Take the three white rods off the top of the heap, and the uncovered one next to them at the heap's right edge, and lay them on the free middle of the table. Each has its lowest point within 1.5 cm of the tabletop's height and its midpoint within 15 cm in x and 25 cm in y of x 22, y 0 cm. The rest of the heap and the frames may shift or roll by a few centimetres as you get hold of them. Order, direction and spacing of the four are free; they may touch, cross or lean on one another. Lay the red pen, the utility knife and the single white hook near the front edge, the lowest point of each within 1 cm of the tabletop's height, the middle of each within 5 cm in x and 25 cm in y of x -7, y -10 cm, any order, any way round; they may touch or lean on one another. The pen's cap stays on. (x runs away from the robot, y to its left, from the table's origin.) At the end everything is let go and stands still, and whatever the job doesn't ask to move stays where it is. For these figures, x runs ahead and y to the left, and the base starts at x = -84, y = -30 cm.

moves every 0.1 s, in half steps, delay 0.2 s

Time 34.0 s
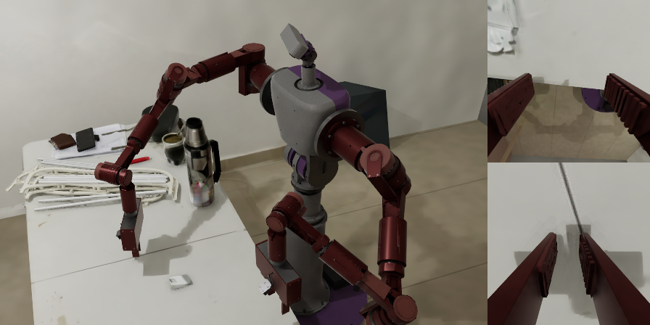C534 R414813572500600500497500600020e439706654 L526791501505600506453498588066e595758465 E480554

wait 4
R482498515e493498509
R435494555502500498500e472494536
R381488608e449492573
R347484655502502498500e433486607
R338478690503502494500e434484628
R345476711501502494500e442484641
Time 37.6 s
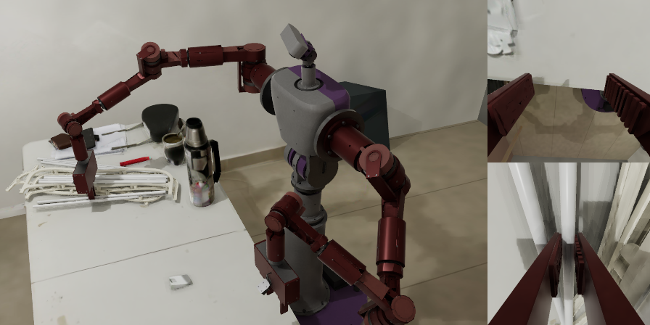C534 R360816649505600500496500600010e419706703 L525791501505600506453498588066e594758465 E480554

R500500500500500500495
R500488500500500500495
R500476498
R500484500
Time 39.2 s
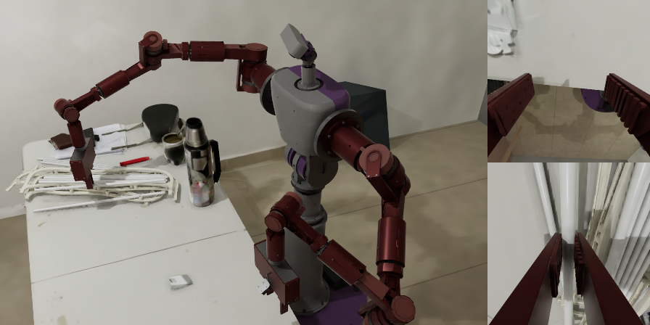C534 R360802649505600500497500600010e420697706 L525791501505600506453498588066e594758465 E480554

hold
hold
R505504477e500502486
R525514413497500504491e506506446
R557528336495500507491e514512403
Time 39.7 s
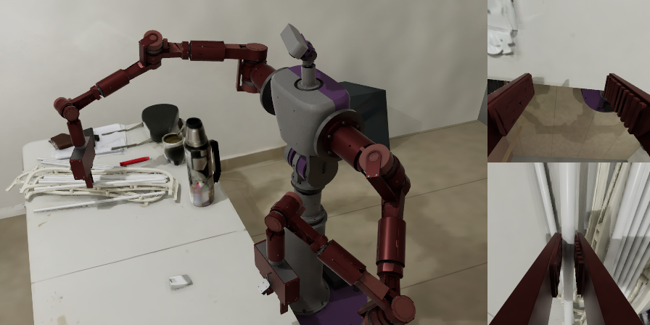C534 R360801648505600500497500600010e420697704 L525791501505600506453498588066e594758465 E480554

R596538277493498507491e527520366
R629540255489498505491e543524351
R660542252488496502491e557526350
R668536279488496502491e563524367
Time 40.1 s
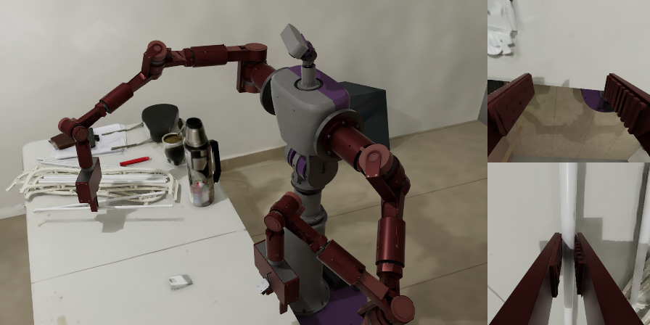C534 R374806612500600495498505600010e424699685 L525791501505600506454498589066e593758465 E480554

R649526333488498500491e556518403
R601514399492498499491e539510441
R538506463e516504476
R505502495
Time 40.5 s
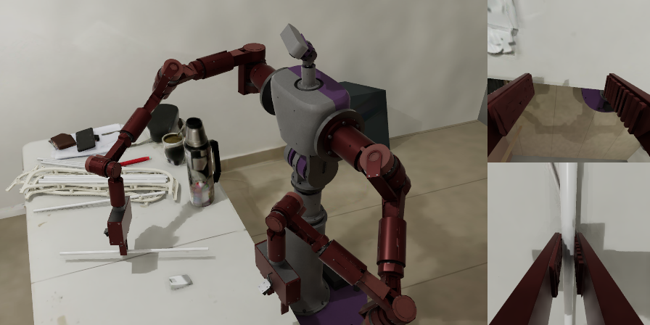C534 R404812571500599487497513599010e435703660 L526791501505600506453498588066e594758465 E480554

hold
hold
hold
R500512500e500508498
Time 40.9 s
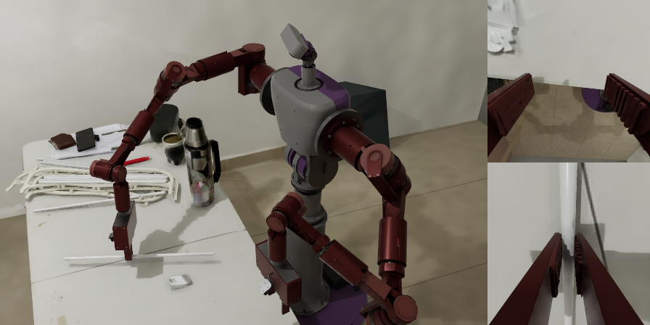C534 R409813566500599485497515599010e437704657 L526791501505600506453498588066e595758465 E480554

R500530502e501522496
R500534502e501524496
R502518500e503512496
R502504500
hold
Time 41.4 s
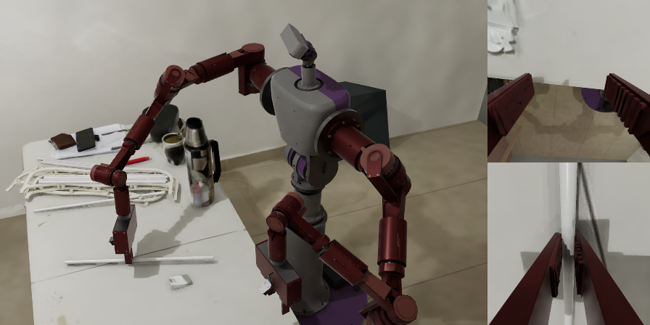C534 R408818567500599486497514599010e437707656 L526791501505600506453498588066e595758465 E480554

hold
hold
R500502500500500500514
R500500500500500500511
hold
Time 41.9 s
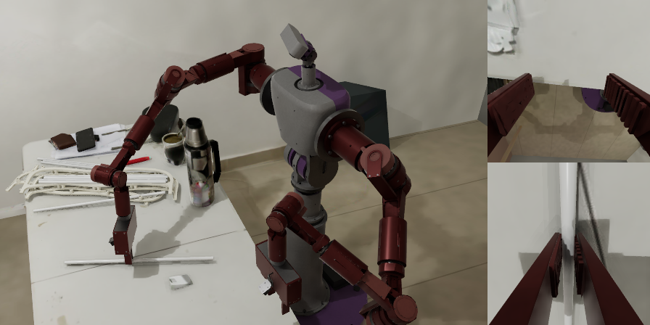C534 R408818567500599486497514599013e437707656 L526791501505600506453498588066e595758465 E480554

hold
hold
hold
R500490502
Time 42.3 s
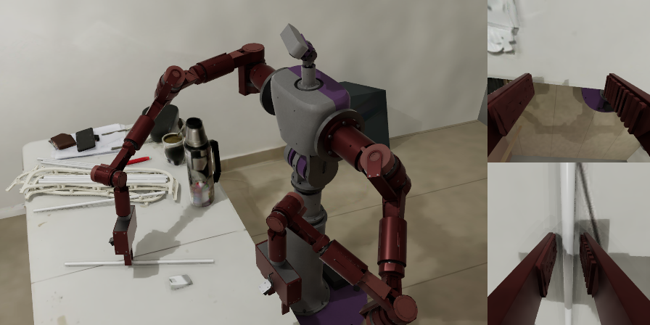C534 R408818567500599486497514599021e437707656 L526791501505600506453498588066e595758465 E480554

R500478502
R500472500
R498470500
R498472500
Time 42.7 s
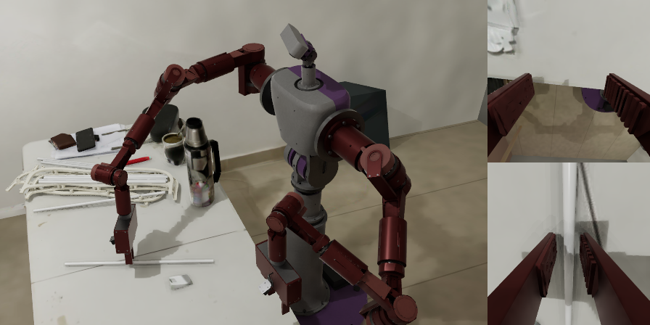C534 R409816567500599486496514599021e437706657 L526791501505600506453498588066e595758465 E480554

R498472500
R500470500
R500476500e495496509
R498488500e495504507
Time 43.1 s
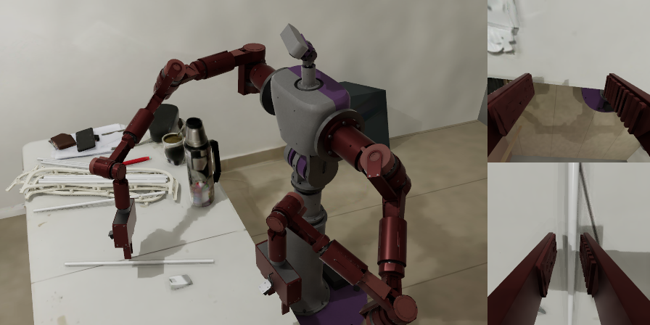C534 R409810567500599486496514599021e437702657 L526791501505600506453498588066e595758465 E480554

hold
hold
hold
R483502520502498500500e492500511
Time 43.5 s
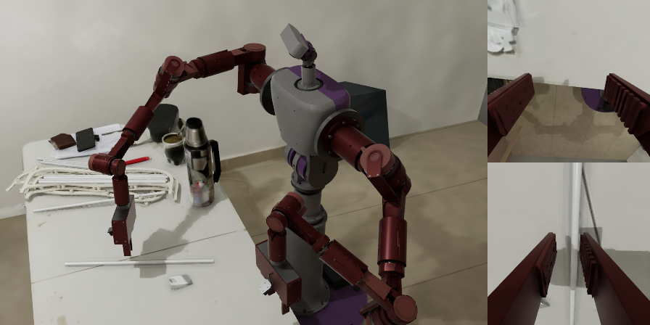C534 R409807566500599485497515599021e435701659 L526791501505600506453498588066e595758465 E480554

R437502569506496501500e473494543
R389500633510494503500e452486580
R358500691512492502500e440480616
R355498725512492500500e441478637
R376498736512492498500e452480644
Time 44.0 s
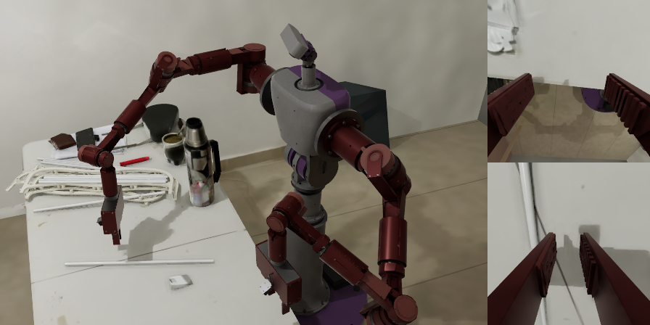C534 R393808586500600491491509599021e429700670 L526791501505600506453498588066e595758465 E480554

R409498717511494496500e468484633
R437500681507496495500e481488612
R469500613505498497500e492492570
R487500545e498496528
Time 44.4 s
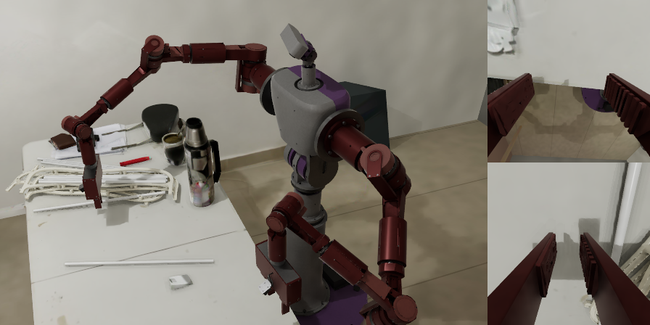C534 R370808633502600499485501599021e420696697 L526791501505600506453498588066e595758465 E480554

R499500506
hold
hold
hold
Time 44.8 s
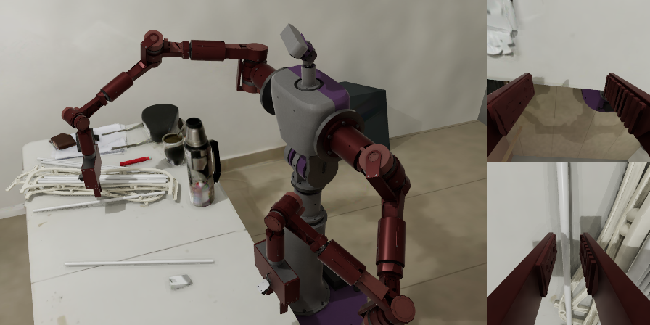C534 R367808645503600501485499599021e420695706 L525791501505600506453498588066e593758465 E480554

hold
R498512498498498500500
R497524495
R497526494500498500500
R501528496502496500500
R501518496
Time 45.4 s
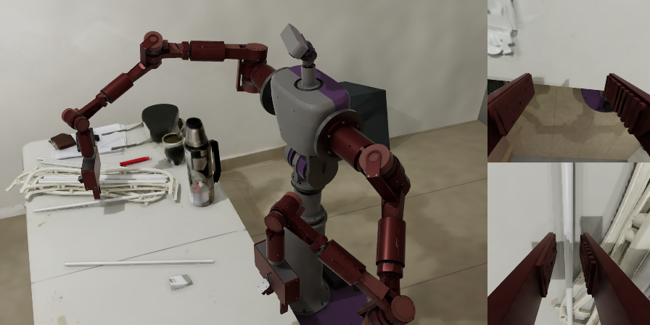C534 R366810644503600500484501599021e420697705 L525791501505600506453498588066e593758465 E480554

R500512500
R500512500
R502514500
R500516500
